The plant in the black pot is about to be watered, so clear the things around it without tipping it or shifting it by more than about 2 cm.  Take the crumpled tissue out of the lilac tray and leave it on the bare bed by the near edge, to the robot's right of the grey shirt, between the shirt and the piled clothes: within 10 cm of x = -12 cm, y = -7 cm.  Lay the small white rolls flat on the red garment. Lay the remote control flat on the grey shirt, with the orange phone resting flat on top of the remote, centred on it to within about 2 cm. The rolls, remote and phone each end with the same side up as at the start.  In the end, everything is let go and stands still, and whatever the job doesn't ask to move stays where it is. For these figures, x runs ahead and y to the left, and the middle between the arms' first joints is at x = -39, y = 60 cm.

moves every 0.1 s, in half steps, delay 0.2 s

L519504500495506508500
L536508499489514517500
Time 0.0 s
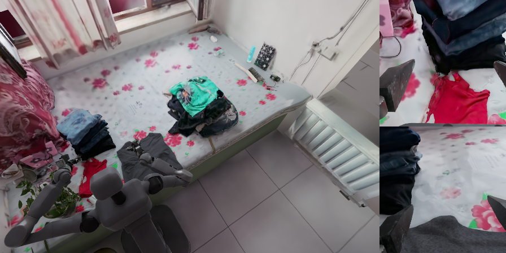C555 R361889484439528574577501563089e488897395 L270850421468555577591495541088e266807280

L563520502486524526500
L578528505481530533500
L593546507478534538500e517432556
L593558510480536542500e524422570
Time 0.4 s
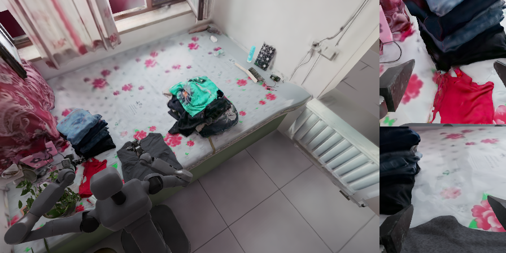C555 R361889484439528574577501563089e488897395 L278852421469556577595511530088e267803284

L591570506480538542500
L589580502480540542500
L583588496480542539500
L577594490481542538500e540444590
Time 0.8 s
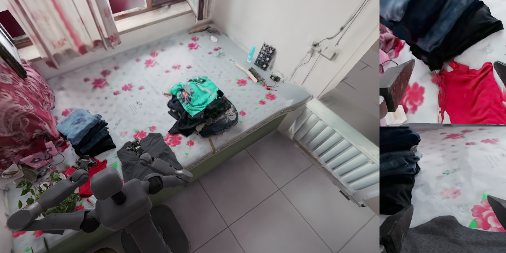C555 R361889484439528574577501563089e488897395 L296862424471557577591542503088e271790298

L565594480480544535500e544444573
L554592468478546534500
L538588455476546527500
L530586446472546525500e534462517
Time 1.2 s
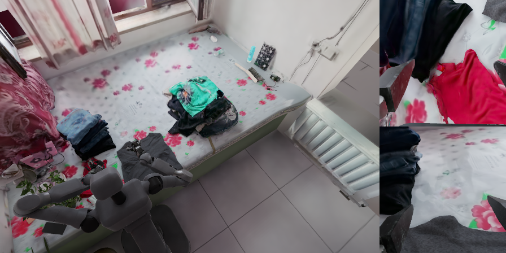C555 R361889484439528574577501563089e488897395 L311879424480560578571563470088e277781314

L508576436469542523500e549446498
L496566429469544523500
L484556421467542522500
L482554413465540521500e550454482
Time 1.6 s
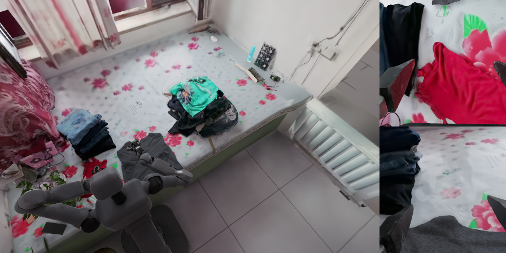C555 R361889484439528574577501563089e488897395 L317895413495572569543564437088e284774316

L482544410465540521500e554454487
L480542404464540520500
L480538404465540518500
L480534404465542518500
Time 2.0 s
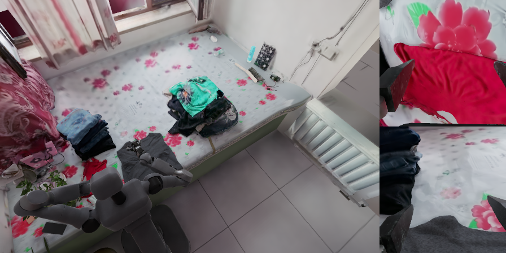C555 R361889484439528574577501563089e488897395 L316905396502587550511549414088e292766313

L479530403463542517500
L476528404463540517500
L473522412466538516500
L476518416469536516500
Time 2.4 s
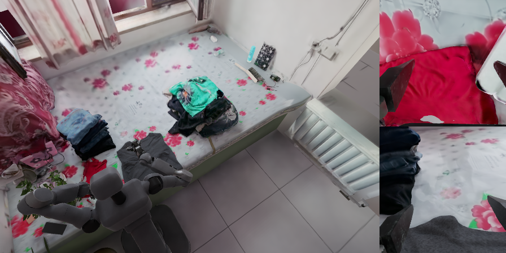C555 R361889484439528574577501563089e488897395 L313913376503597524477524406088e301761314

L481514433476528511500e502500508
L488512445479522508500e486508500
L498506470489512502500
L502502494
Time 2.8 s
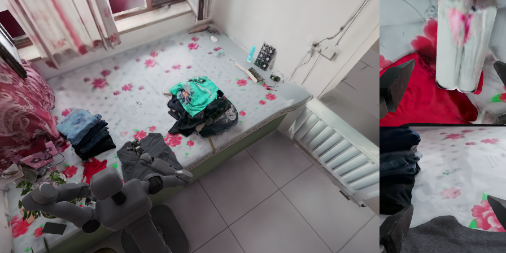C555 R361889484439528574577501563089e488897395 L309917360496600504454502411088e305759318

hold
hold
hold
L501506498
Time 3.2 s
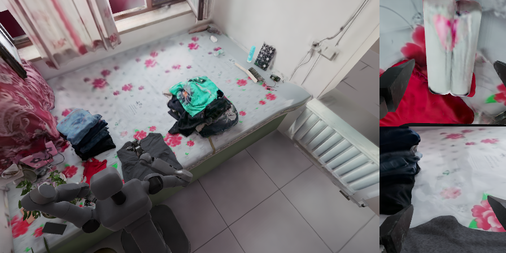C555 R361889484439528574577501563089e488897395 L309917358496600501451499413088e304760318

L504512498
L505514496
L504514498e473516504
L504514498e471518505
L507512500
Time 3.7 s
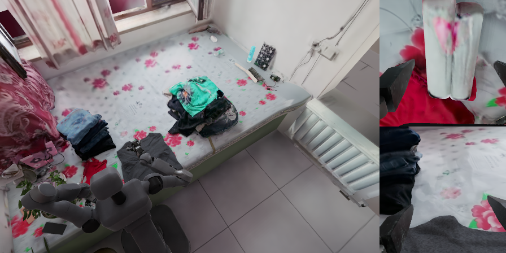C555 R361889484439528574577501563089e488897395 L309919358496600501451499413088e302761320

L506512499
L504514500498498499500
L506514499
L501514503e481516511
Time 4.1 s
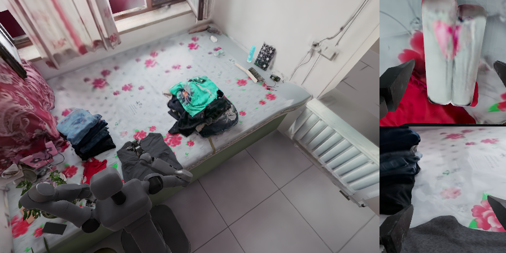C555 R361889484439528574577501563089e488897395 L310922358496600501451499413088e298764321

L501514503e480516509
L501512503
L501512503
L498514503
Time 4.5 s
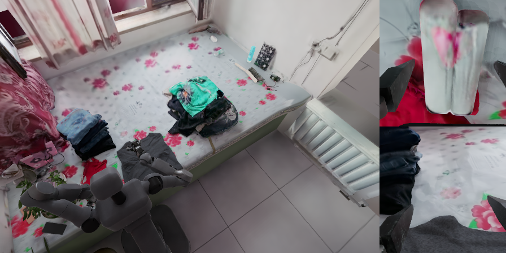C555 R361889484439528574577501563089e488897395 L310924357496600500451498413088e295766324

L498514503
L498512503
L498510503
L498508503
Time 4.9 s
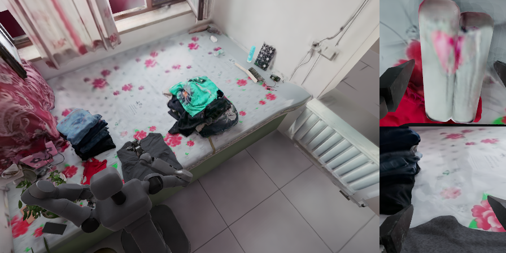C555 R361889484439528574577501563089e488897395 L311927357497600500451499413088e293768326

L498506503e487510501
L497506505e487510499
L498506503
L498504503
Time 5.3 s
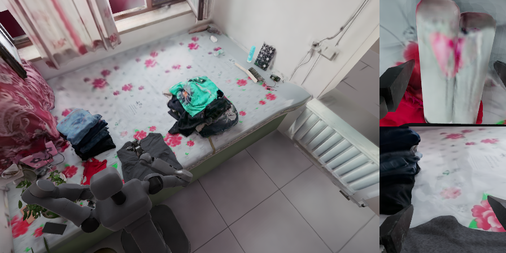C555 R361889484439528574577501563089e488897395 L311929357496600500451498413088e292770328

L498504503
L498506503
L497506505
L498506503
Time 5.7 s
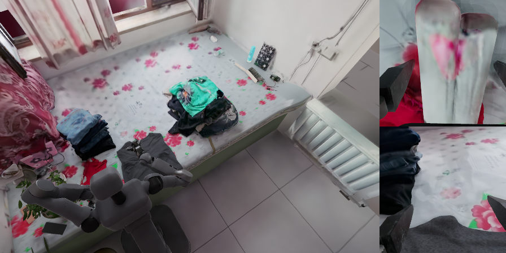C555 R361889484439528574577501563089e488897395 L311930357497600500451498413088e291771328

L500500500
hold
hold
hold
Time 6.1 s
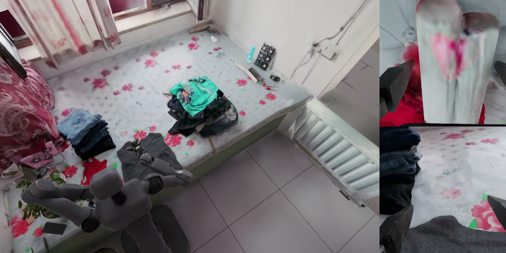C555 R361889484439528574577501563089e488897395 L311930357496600500451498413089e291771329

L500496500
L500490500
L500492500500500500464
L500496500500500500464
L500500500500500500473
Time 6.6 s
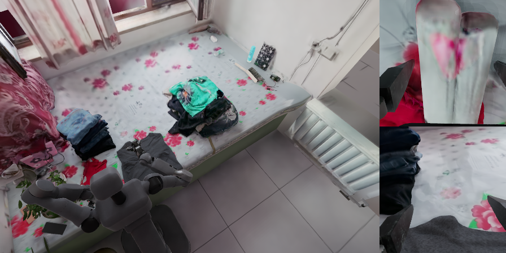C555 R361889484439528574577501563089e488897395 L311929357496600500451498413085e291771328

L499500497498500499486
L499500497498500499486
L499500497500500500486
hold
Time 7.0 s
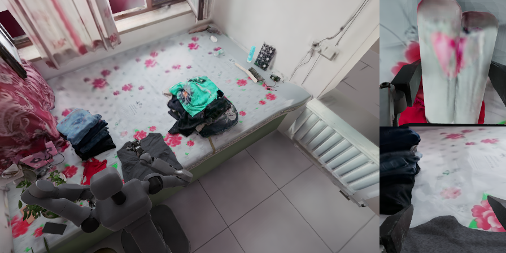C555 R361889484439528574577501563089e488897395 L311929358497600500451499413068e291770328

hold
hold
hold
L500478504
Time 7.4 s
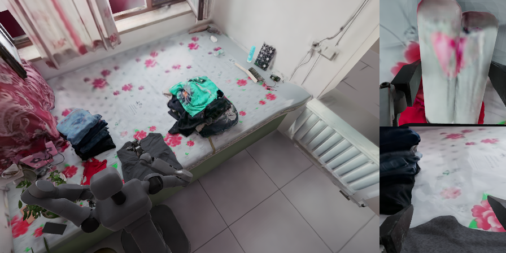C555 R361889484439528574577501563089e488897395 L311929357496600501451499413068e291770327

L500454507
L493448548501504503490
L487454580500508507490
L469462615505514508490
L460470626505516503490
